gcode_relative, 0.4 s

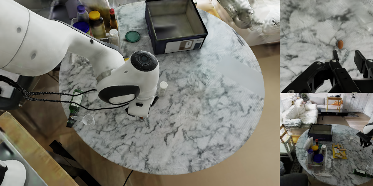R 519 -225 66, 0 0 -100, 95 -30 0, 34. Camera 300 -388 774, 35 29 -89, 64 -77 1

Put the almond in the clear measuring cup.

G91 G1 X0.7 Y0.4 Z-24.4 A0.0 B0.0 C0.0 S33.9
